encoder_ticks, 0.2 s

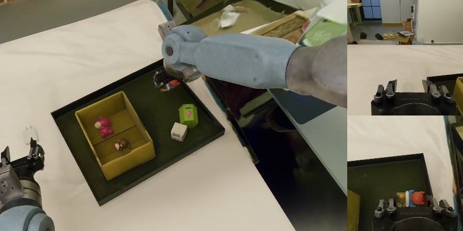R joints -150 -81 83 40 145 -35 29, 765 -144 87, 41 -3 -91, 1 -100 4, 53. L joints 34 -53 1 -89 -54 25 -27, 700 269 148, 90 -1 -44, -1 -100 1, 55. Camera 186 104 892, 49 -22 -84, -41 -91 0
338,1129,2988,2500,3695,1645,2377,53,2433,1440,2059,1036,1434,2335,1740,55

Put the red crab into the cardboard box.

374,1141,2983,2529,3672,1612,2346,12,2431,1440,2060,1035,1434,2334,1740,55
